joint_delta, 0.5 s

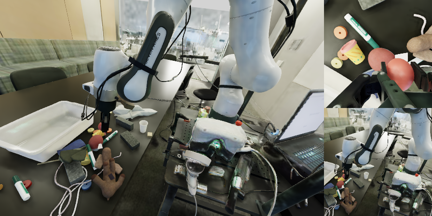R joints 24 25 0 -132 -7 166 -10, 517 225 166, 16 5 -99, -63 78 -6, 39. Camera 193 562 563, 17 -84 -52, -95 -28 15

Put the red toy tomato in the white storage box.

R458570511614532474493461
